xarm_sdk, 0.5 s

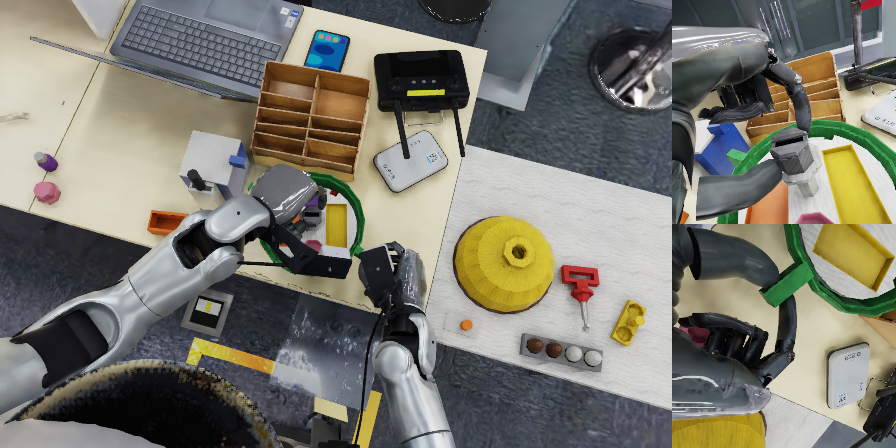R 379 -85 82, 23 79 -57, 96 -28 -1, 13, tips 62 133 72, 21 147 110, 8 114 53, -11 115 52, -33 111 53. L 407 26 147, 12 -24 -96, -85 48 -23, 33, tips 47 -110 96, 15 -145 116, -6 -101 57, -21 -103 55, -45 -99 55. Camera 157 -85 1002, 28 7 -96, 26 -97 0
right.set_servo_cartesian([378.8, -84.8, 81.7, -179.4, -55.5, 73.0])
right.set_gripper_position(123)
right.move_thumb(62.5, 132.6, 71.8)
right.move_index(21.0, 147.4, 110.4)
right.move_middle(8.1, 113.6, 53.4)
right.move_ring(-11.3, 114.7, 52.1)
right.move_little(-33.5, 110.8, 52.5)
left.set_servo_cartesian([407.3, 25.7, 146.7, -166.7, -8.1, -121.6])
left.set_gripper_position(335)
left.move_thumb(46.7, -110.2, 95.7)
left.move_index(14.5, -144.8, 116.2)
left.move_middle(-6.0, -100.7, 57.4)
left.move_ring(-21.1, -103.2, 55.4)
left.move_little(-44.7, -99.3, 55.4)

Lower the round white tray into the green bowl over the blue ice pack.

right.set_servo_cartesian([378.7, -84.1, 82.0, -179.3, -55.4, 73.0])
right.set_gripper_position(0)
right.move_index(21.0, 146.9, 110.2)
left.set_servo_cartesian([406.5, 25.2, 133.5, -166.4, -9.0, -121.7])
left.set_gripper_position(0)
left.move_thumb(46.9, -110.1, 95.8)
left.move_index(14.6, -144.4, 116.2)
